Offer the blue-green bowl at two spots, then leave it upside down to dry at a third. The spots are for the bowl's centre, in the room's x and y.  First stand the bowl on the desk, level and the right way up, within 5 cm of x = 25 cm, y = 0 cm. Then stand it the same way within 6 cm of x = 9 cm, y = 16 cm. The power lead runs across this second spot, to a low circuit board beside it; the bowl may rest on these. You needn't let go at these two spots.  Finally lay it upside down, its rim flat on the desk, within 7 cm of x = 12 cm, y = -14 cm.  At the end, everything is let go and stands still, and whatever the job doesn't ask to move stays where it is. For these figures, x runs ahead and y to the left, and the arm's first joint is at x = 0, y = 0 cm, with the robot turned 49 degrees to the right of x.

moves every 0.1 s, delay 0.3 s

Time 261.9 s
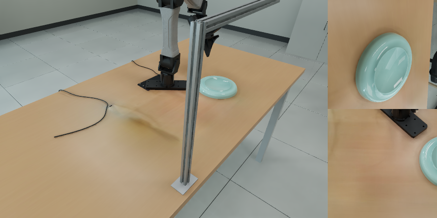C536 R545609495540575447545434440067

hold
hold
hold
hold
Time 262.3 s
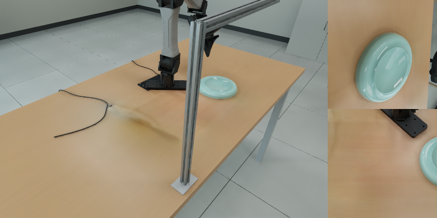C536 R545609495540575447545434440067

hold
hold
hold
hold
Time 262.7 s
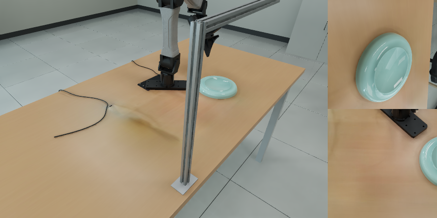C536 R545609495540575447545434440067

done
